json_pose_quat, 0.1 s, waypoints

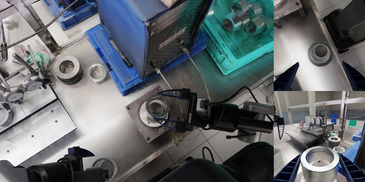R 278 -156 188, 69 72 -1, 72 -69 -1, 76. L 225 126 167, -17 -39 -91, -92 40 0, 93. Camera 182 -7 923, 23 -15 -96, -55 -83 0
{"right": {"position": [0.278, -0.156, 0.188], "rotation": [0.278, -0.656, -0.278, -0.645], "gripper": 0.076}, "left": {"position": [0.225, 0.126, 0.167], "rotation": [0.180, 0.536, -0.816, 0.120], "gripper": 0.093}}

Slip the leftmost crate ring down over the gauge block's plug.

{"right": {"position": [0.277, -0.153, 0.186], "rotation": [0.280, -0.653, -0.278, -0.647], "gripper": 0.055}, "left": {"position": [0.225, 0.125, 0.167], "rotation": [0.182, 0.536, -0.816, 0.118], "gripper": 0.094}}
